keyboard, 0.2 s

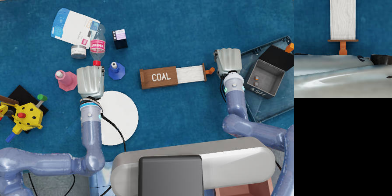R 262 1041 288, -26 97 -3, -12 0 99, 34, tips -34 82 131, -32 137 132, -28 83 92, -42 84 79, -72 97 92. L -152 958 211, 26 95 16, -5 -15 99, 11, tips 15 86 121, 13 121 122, 15 85 84, 29 85 71, 58 99 87. Camera 1121, 0 99 16, 100 0 0

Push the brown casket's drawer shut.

R> z6 L> d16 f12 w9 k2 e2 j3 x2
